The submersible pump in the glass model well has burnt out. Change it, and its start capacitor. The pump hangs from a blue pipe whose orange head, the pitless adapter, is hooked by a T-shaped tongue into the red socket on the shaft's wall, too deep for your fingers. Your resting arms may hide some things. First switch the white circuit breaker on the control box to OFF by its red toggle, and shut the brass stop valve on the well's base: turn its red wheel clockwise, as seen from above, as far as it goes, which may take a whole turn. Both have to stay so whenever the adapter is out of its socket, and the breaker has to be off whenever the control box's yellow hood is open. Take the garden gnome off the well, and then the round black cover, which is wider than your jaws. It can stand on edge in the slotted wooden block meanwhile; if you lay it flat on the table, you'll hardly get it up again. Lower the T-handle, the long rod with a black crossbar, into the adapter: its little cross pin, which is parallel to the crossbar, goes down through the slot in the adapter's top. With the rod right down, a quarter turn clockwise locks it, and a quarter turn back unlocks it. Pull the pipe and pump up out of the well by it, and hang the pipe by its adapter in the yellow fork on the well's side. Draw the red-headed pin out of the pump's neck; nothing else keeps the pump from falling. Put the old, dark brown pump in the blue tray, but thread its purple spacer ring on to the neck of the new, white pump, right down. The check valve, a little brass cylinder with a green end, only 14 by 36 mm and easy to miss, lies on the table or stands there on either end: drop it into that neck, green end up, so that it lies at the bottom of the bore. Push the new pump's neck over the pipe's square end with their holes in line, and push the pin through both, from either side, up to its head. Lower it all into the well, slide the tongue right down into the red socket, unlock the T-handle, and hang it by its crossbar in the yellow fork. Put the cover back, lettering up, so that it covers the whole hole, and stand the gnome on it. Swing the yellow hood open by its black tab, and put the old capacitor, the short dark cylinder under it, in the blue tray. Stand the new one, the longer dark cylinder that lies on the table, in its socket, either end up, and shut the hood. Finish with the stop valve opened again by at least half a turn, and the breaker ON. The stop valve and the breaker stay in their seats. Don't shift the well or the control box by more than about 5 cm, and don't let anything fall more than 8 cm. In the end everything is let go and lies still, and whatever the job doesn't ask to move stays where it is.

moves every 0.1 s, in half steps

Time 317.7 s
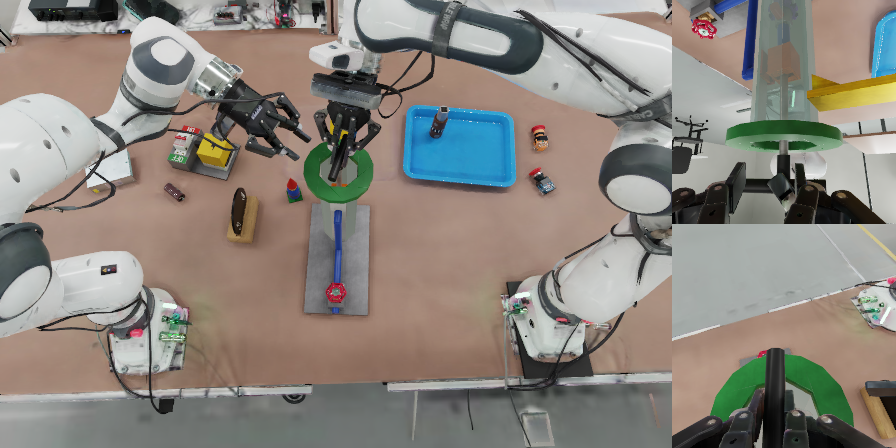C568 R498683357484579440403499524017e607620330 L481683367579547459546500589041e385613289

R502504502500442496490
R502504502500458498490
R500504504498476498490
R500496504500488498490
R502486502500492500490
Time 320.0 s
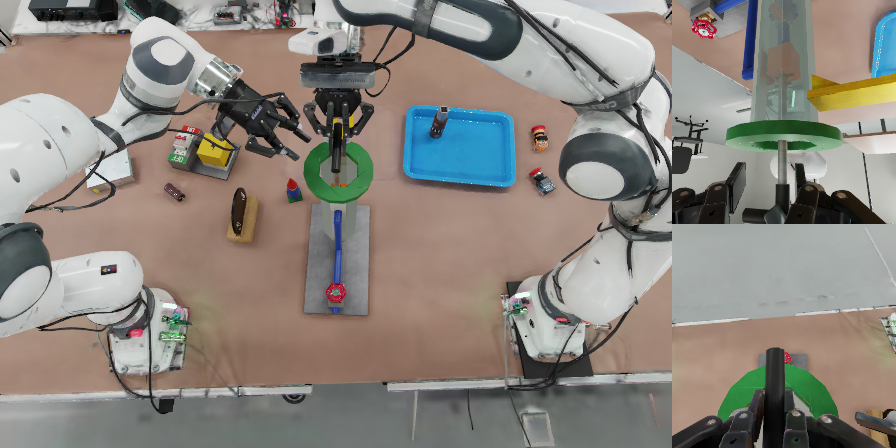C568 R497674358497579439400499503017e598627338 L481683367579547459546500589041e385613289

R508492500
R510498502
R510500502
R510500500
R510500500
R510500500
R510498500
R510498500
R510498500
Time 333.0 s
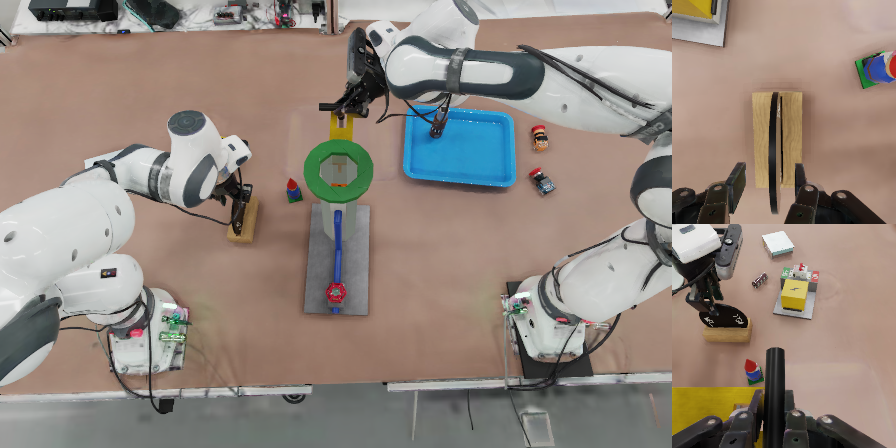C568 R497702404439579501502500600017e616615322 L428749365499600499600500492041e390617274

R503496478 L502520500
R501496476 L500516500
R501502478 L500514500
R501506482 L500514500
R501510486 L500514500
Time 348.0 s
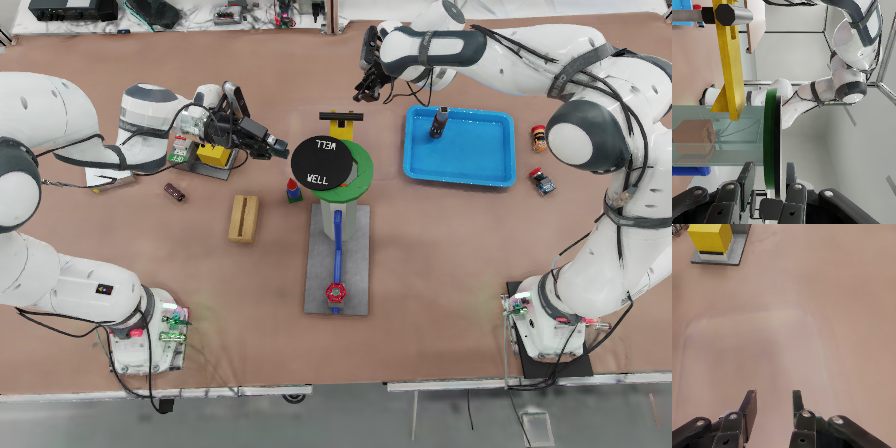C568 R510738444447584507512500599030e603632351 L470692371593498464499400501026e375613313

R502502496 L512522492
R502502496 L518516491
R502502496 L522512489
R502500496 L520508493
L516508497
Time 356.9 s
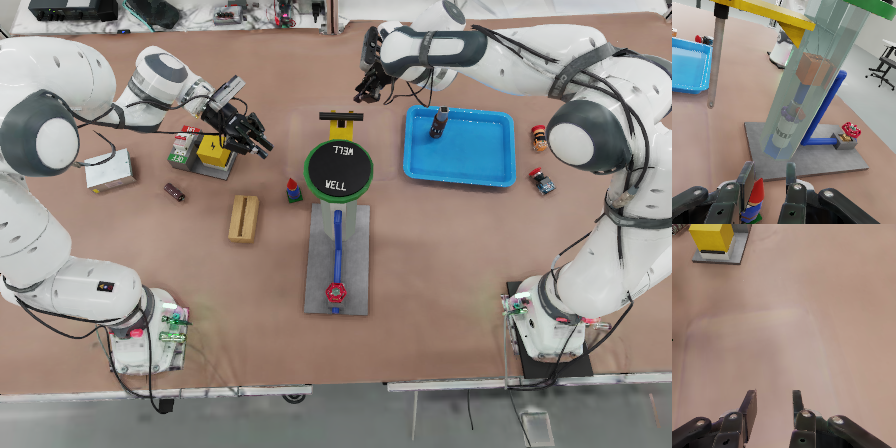C568 R510738444447584506512500599030e603632351 L453731393577545454465470411026e377622337

L482590503542524500500
L482580497534522501500
L482558495522516503500
L482552495518516503500
L482546495518514505500
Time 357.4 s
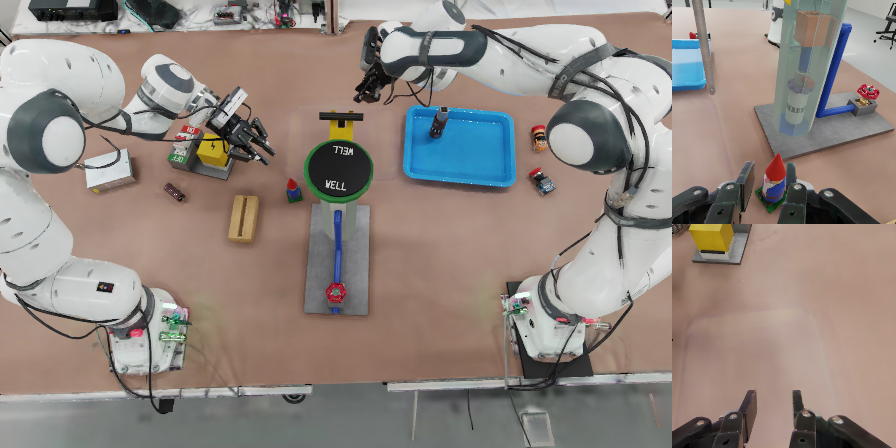C568 R510738444447584506512500599030e603632351 L452741394575551458458488410026e378623339

L482546495516514505500
L484546493514514505500
L484544491514512505500
L484544493514512505500
L486544493512512504500
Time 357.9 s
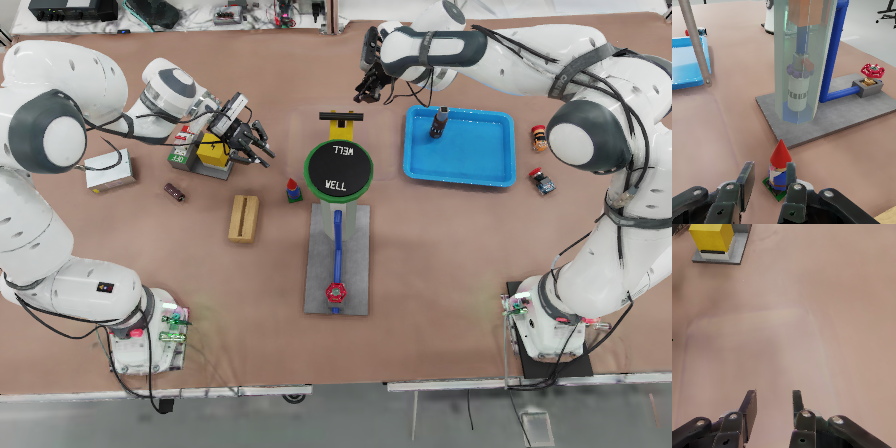C568 R510738444447584506512500599030e603632351 L451745394574555461455497411026e379624339

L486538493510512502500
L488532494506510504500
L488526494504508504500
L490524494502506504500
L490522494502506504500
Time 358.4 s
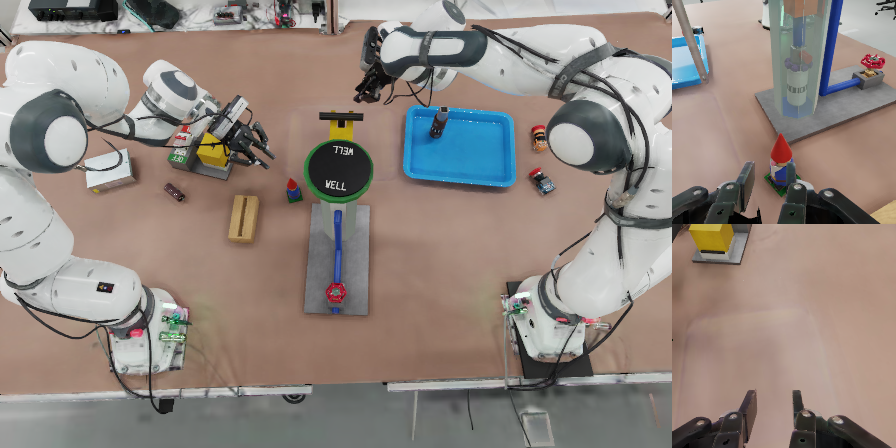C568 R510738444447584506512500599030e603632351 L451747394573556461453500412026e379624339

L490522494500506504500
L490520494500506504500
L490520494500506504500
L490520494500506504500
L490520494500506504500
L490520494500506504500
L490520494500506504500
L490516496500506504500
L492510500
L496502504
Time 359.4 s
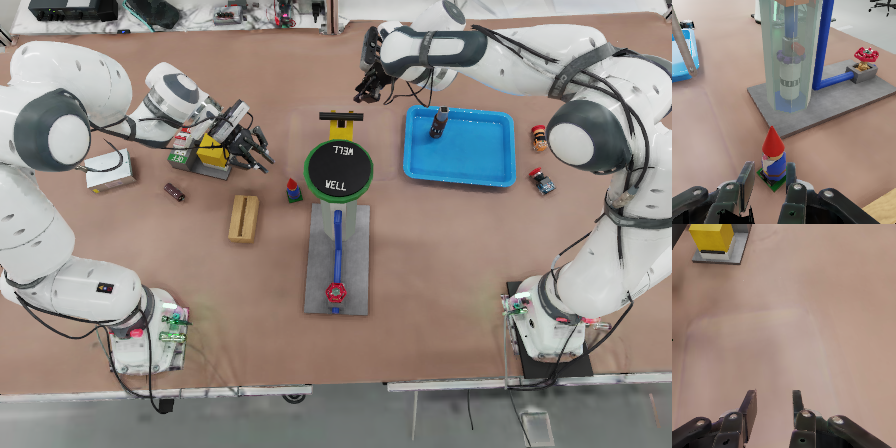C568 R510738444447584506512500599030e603632351 L450750392571557459451499413026e379625340

L498498506
L500496508
L500496508
L500496508
L500496508
L498496508
L500496508
L500496506
L502498504
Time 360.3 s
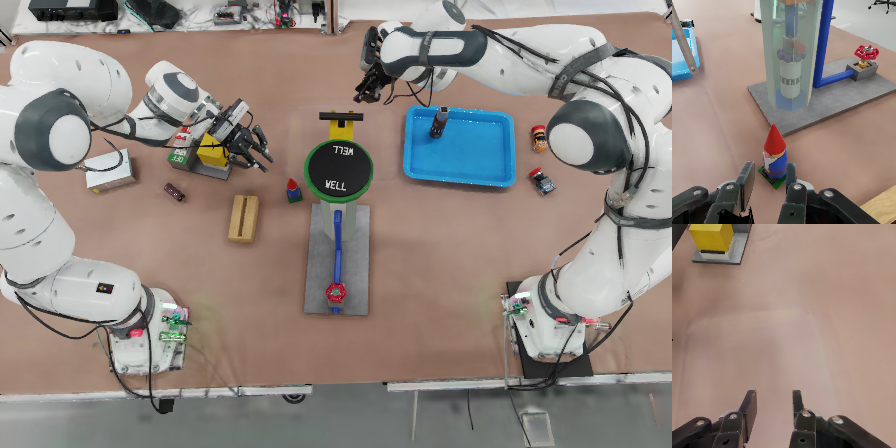C568 R510738444447584506512500599030e603632351 L450750393571558459450500413026e379625341

L502498500
hold
hold
hold
L510522494498498500540
L520546489498498500540
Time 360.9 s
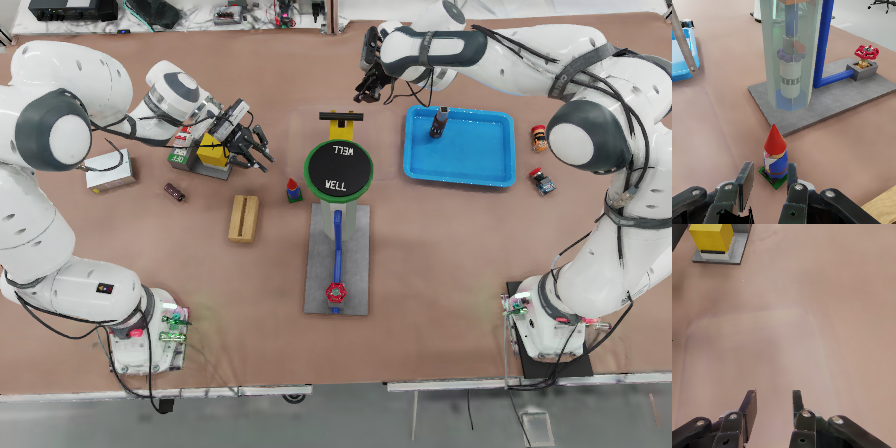C568 R510738444447584506512500599030e603632351 L450750393571558459450499413034e380625341

L531570483500498500538
L539584481500498498526
L551582482500496496515
L555572484500494494500
L546548492502494494500
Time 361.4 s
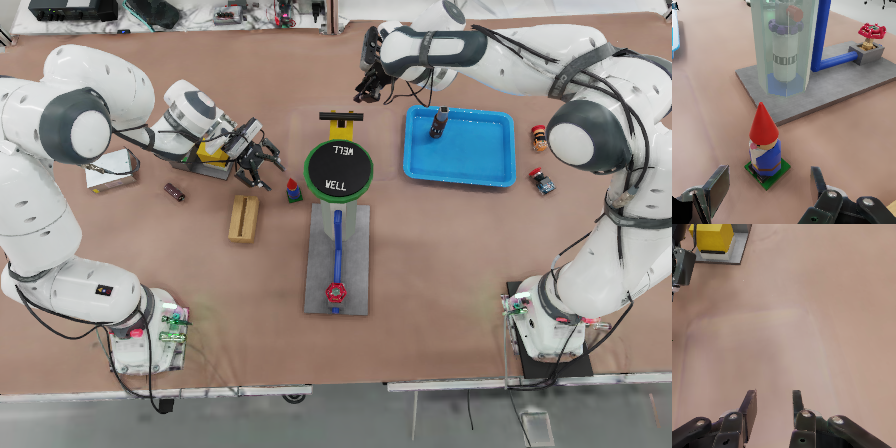C568 R510738444447584506512500599030e603632351 L455765388569559457449498414066e383631348

L544534494502494494500
L542522496502494494500
L542518496502494496500
L534512497502494496500
L532510499502492496500
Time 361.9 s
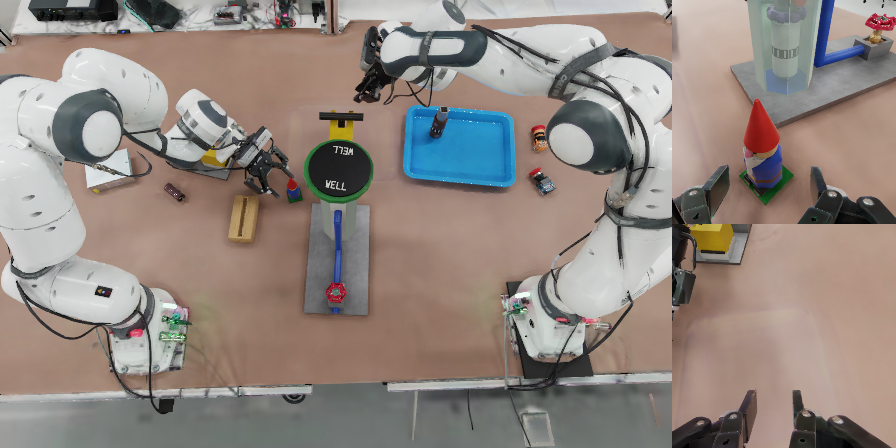C568 R510738444447584506512500599030e603632351 L460770386569559457448498415066e386634351

L530510499502492494500e494508512
L530510499502492494500e492508512
L528508497500492494500
L526508499500492494500
L524506501500492494500
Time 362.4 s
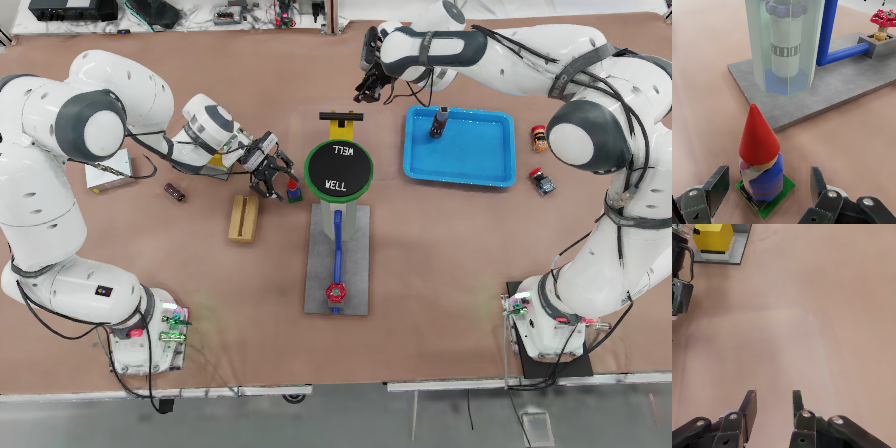C568 R510738444447584506512500599030e603632351 L463772384568559457448498415066e387635352

L522504503500492494500
L518500505502492494500
L516498507502492494500
L514496509502492494500
L512496508500492494500
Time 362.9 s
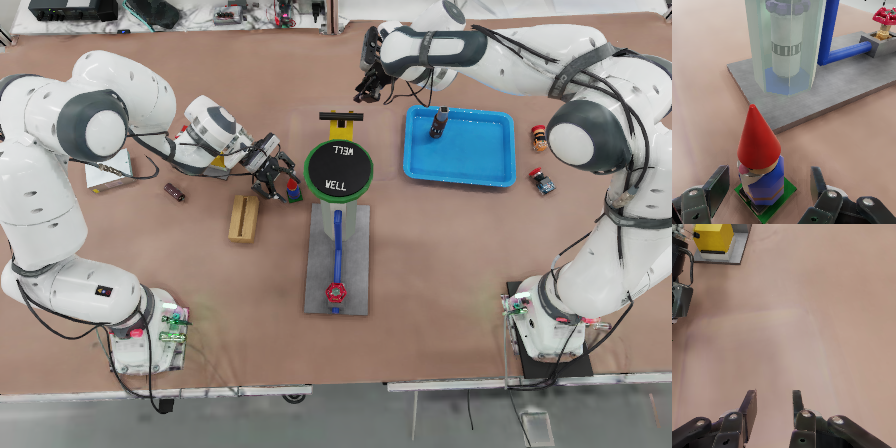C568 R510738444447584506512500599030e603632351 L464773384568559457448498415066e387636352

L512496506500492494500
L512496506500492494500
L512496506500492494500
L512496506500492494500
L512496506500492494500
L510496506500494496500
L504498502
hold
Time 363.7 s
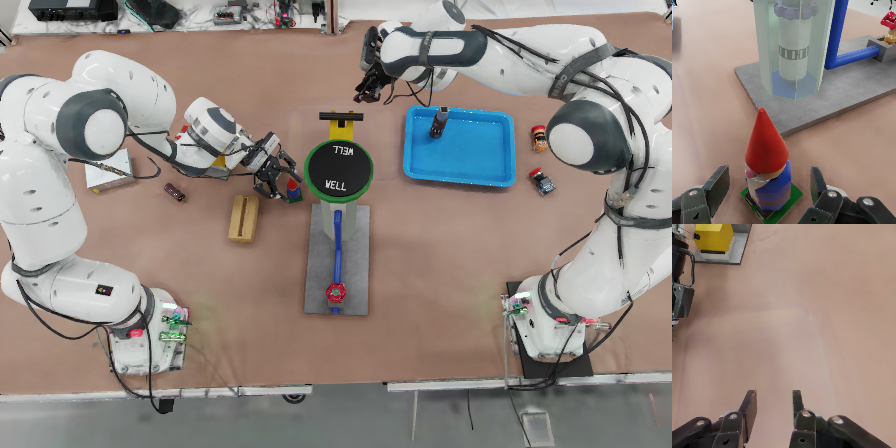C568 R510738444447584506512500599030e603632351 L466773385571558459450499413066e387636353

hold
hold
hold
hold
hold
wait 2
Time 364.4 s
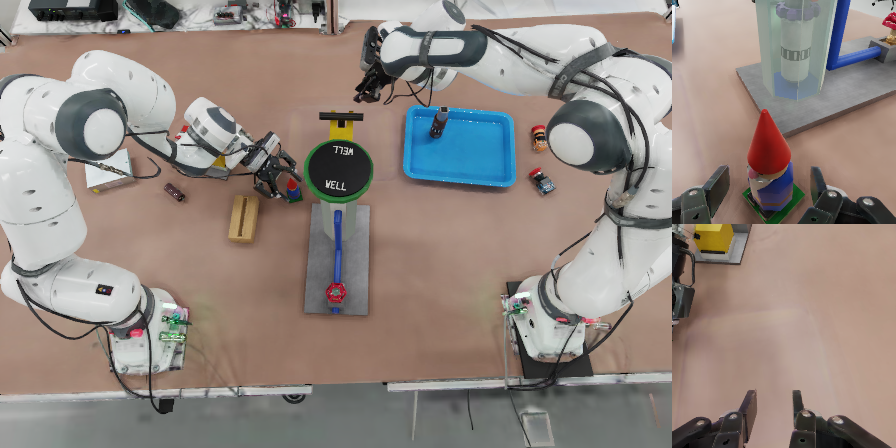C568 R510738444447584506512500599030e603632351 L466773385571557459451499413066e386636353

L498500498500500500460
L498500498500500500460
L498500498500500500460
L498500498500500500460
L498500496500500500466
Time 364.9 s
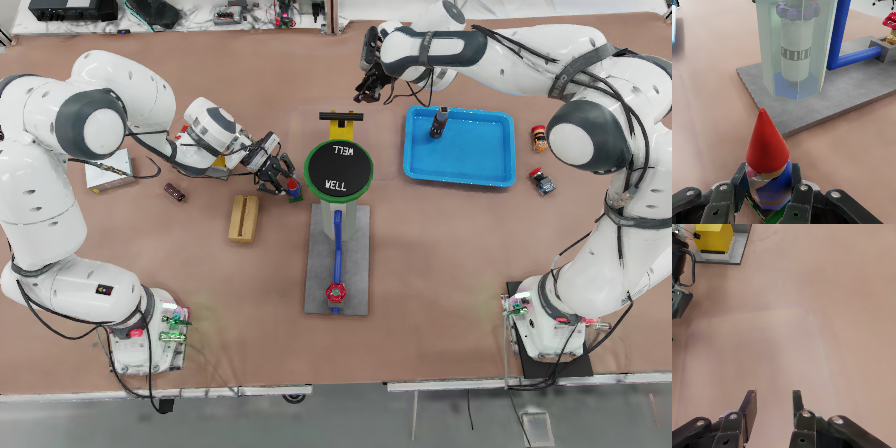C568 R510738444447584506512500599030e603632351 L466773385571557460451499413034e386636353

L498500496500500500466
L498500496500500500466
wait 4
L498466496
L498430496
L498384498
L496342498
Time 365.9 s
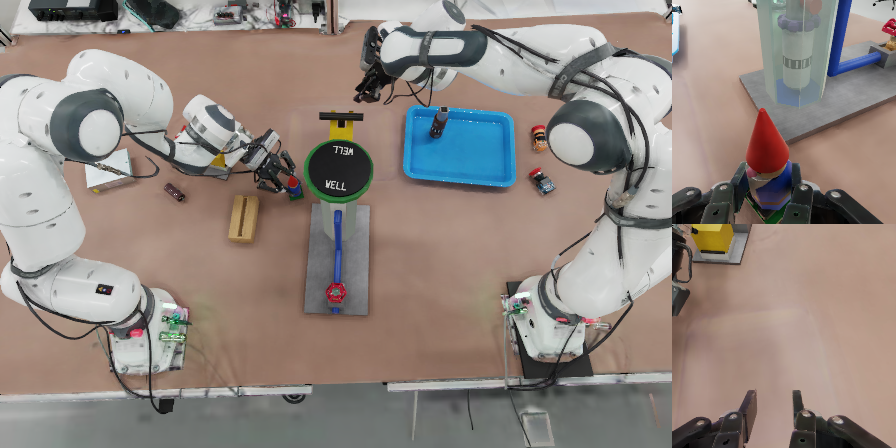C568 R510738444447584506512500599030e603632351 L467767386572557460451501413034e385633350

L492314494
L486352487
L481356481498504506490
L479358479496506508490
L479344481496506508490
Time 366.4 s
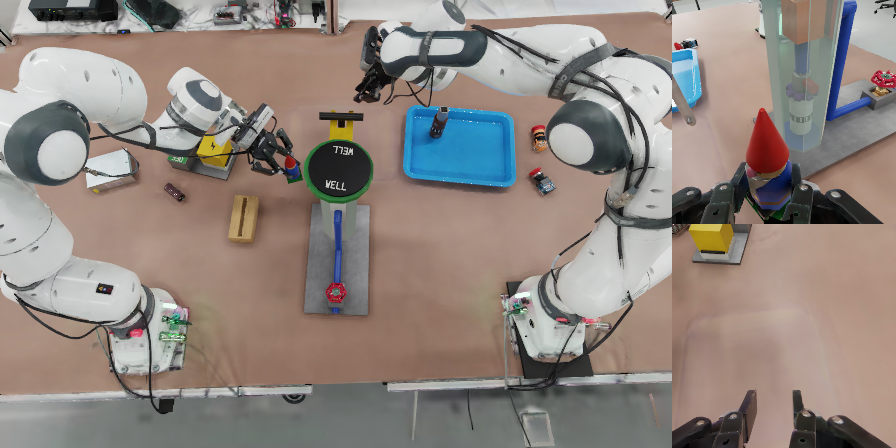C568 R510738444447584506512500599030e603632351 L468742387573556461451503413034e382622334

L481332485496504508490
L480324487496504508490
L479322485498504508490
L480322489498504508490
L480322491498504510490
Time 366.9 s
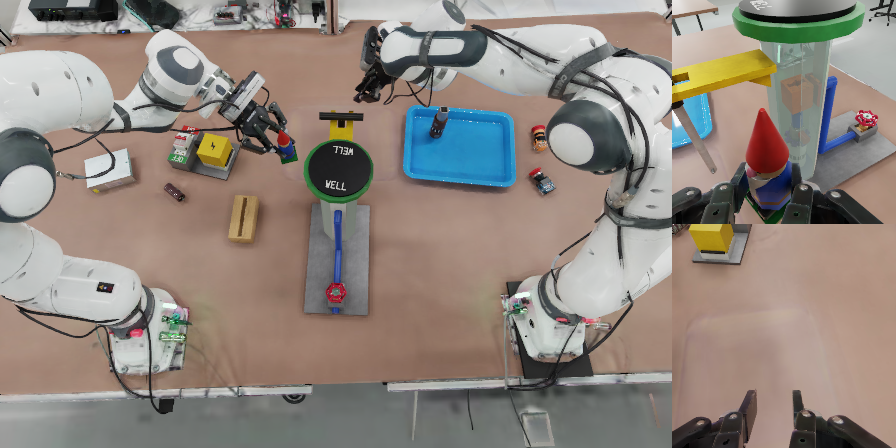C568 R510738444447584506512500599030e603632351 L468713385573555460450503413034e378615318

L480324495498504510490
L484326493496504510490
L488328492496504510490
L515346473496504510490
L540362453498504510490
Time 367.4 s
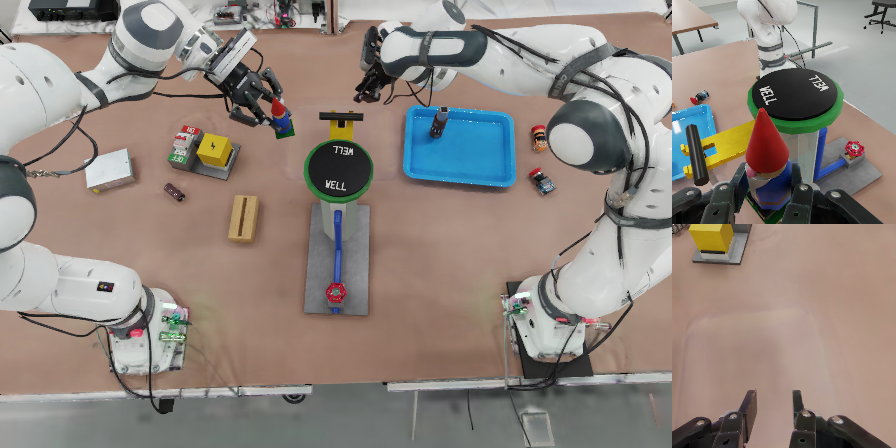C568 R510738444447584506512500599030e603632351 L470684384573555459449503414034e377612307

L556404440498502510490
L569434430498502510490
L571456431498500508490
L552466454498498506490
L552472458498496504490
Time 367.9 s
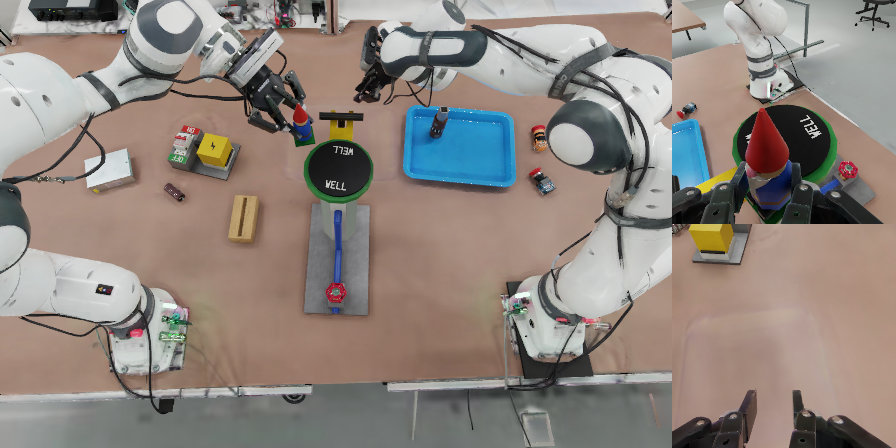C568 R510738444447584506512500599030e603632351 L482677373569557456445502416034e378612302

L556474456498496504490
L566476448498494504490
L554476456496494504490
L554480452496494504490
L552484454498494502490
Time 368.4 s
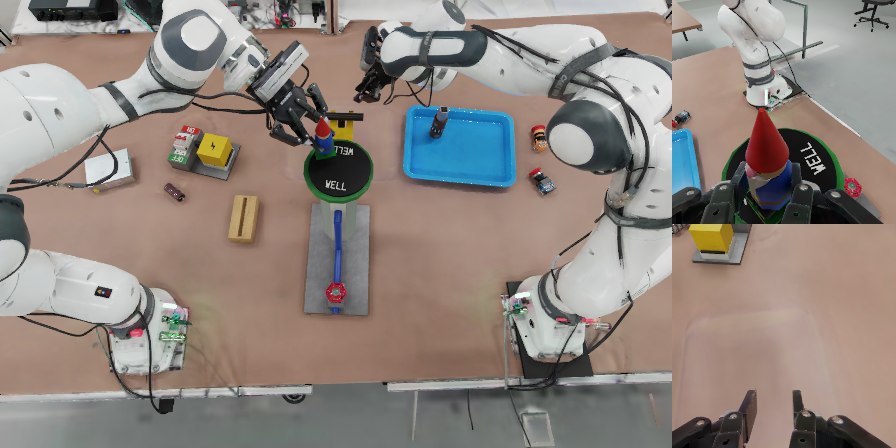C568 R510738444447584506512500599030e603632351 L493677365569557455445501417034e379612300

L552486456498494502490
L543484462498494504490
L527494473496494504490
L515500487496494502490
L506506494496494502490
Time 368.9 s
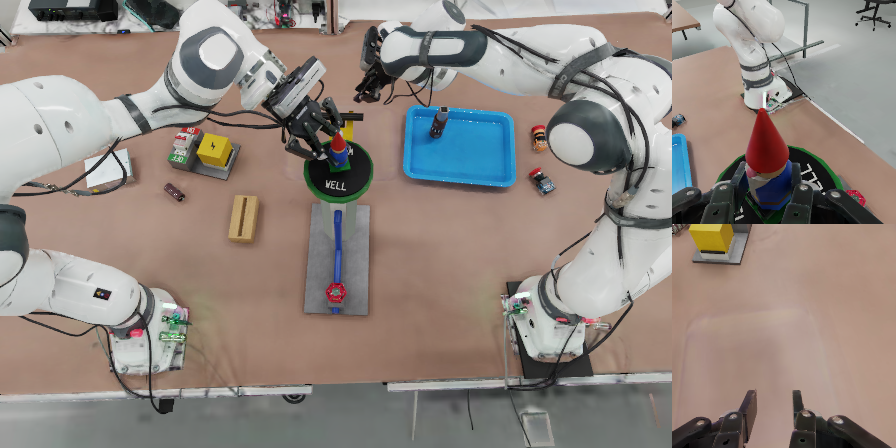C568 R510738444447584506512500599030e603632351 L500680359569558456446501416034e380612299

L504506496
L506500496
L508498496
L510498498
L510498500
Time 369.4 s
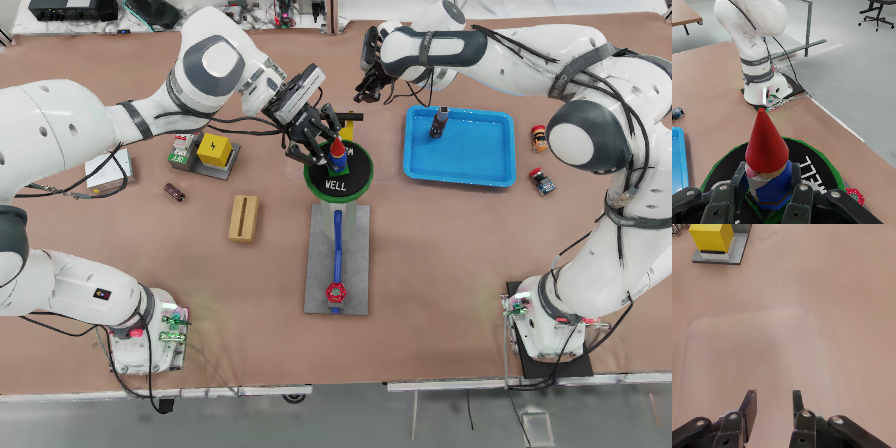C568 R510738444447584506512500599030e603632351 L499684359569558457447499415034e380612299

L510500500
L510500500
L508500500
L508500500
L508500500
L508500500
L508500500
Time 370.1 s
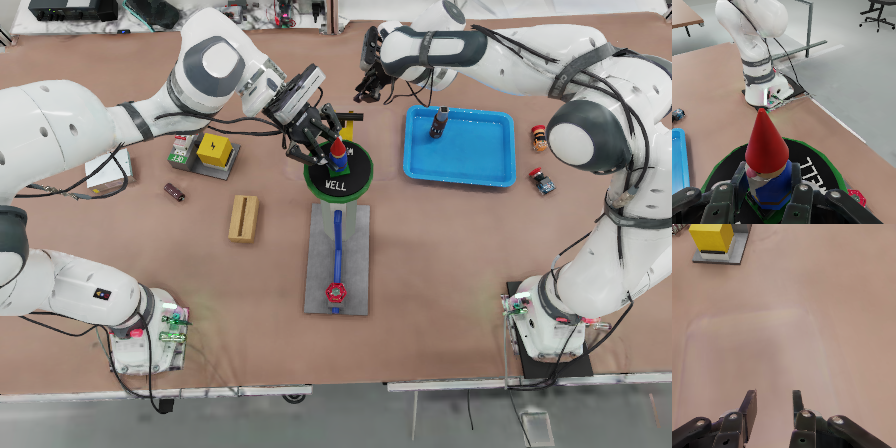C568 R510738444447584506512500599030e603632351 L500684359569558457447500415034e380612299

L508500500
L506500500
hold
hold
hold
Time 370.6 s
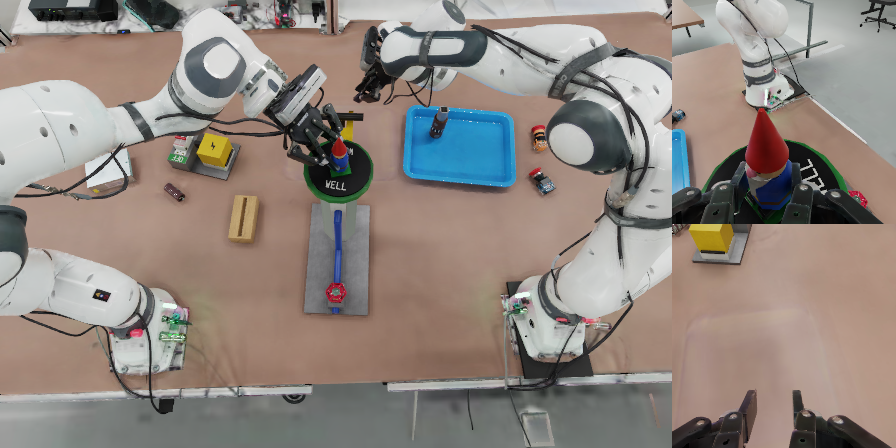C568 R510738444447584506512500599030e603632351 L500684359570558457447500415034e380612300

hold
L502500500500502500526
L502500502500502500526
L500500502500500500526
L498498502500500500518
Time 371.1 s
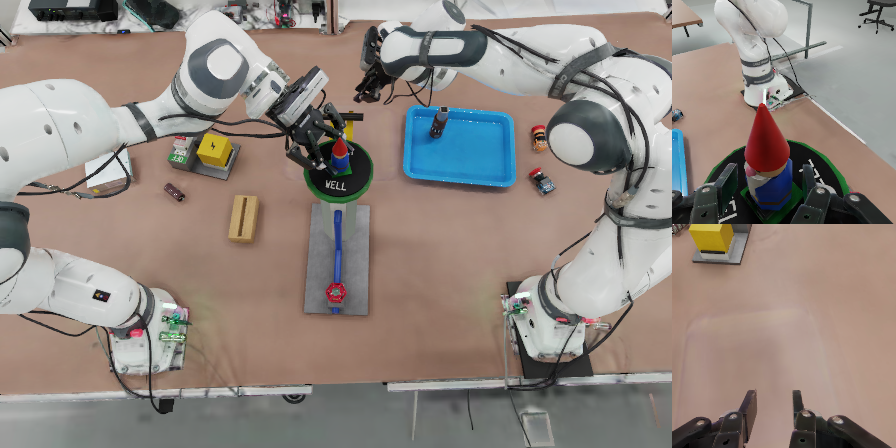C568 R510738444447584506512500599030e603632351 L501685359569557456447499415057e380612301

L496490504502500500506
L496486502
L496482502
L494482502
L494482504
L494482504
L494482504
L494482504
L471468517
L449454530
